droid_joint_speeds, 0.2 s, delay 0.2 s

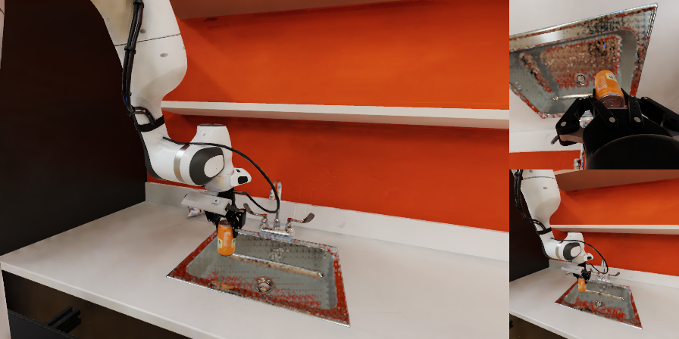R joints -24 7 10 -146 -4 169 -5, 509 -125 92, 24 -5 -97, 17 99 -1, 57. Camera -101 -364 414, 95 25 -17, 26 -96 6

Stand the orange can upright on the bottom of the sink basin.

[0.16, 0.44, -0.21, 0.07, -0.10, 0.37, 0.05, 0.81]
